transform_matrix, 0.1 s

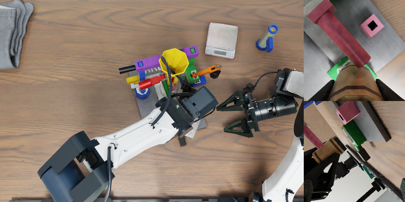R 257 -178 78, -13 92 -36, -49 -38 -79, 91. L 254 -46 86, 29 -12 -95, -41 -91 -1, 40. Camera 22 38 925, 33 0 -95, 0 -100 0
right matrix: 0.864 -0.487 -0.129 0.257 -0.074 -0.376 0.924 -0.178 -0.499 -0.788 -0.361 0.078; gripper: 0.091
left matrix: 0.867 -0.407 0.288 0.254 -0.389 -0.913 -0.118 -0.046 0.311 -0.010 -0.950 0.086; gripper: 0.040

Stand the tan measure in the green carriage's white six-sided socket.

right matrix: 0.864 -0.487 -0.129 0.257 -0.074 -0.376 0.924 -0.178 -0.498 -0.789 -0.361 0.078
left matrix: 0.927 -0.231 0.296 0.252 -0.227 -0.973 -0.047 -0.040 0.299 -0.023 -0.954 0.069; gripper: 0.000
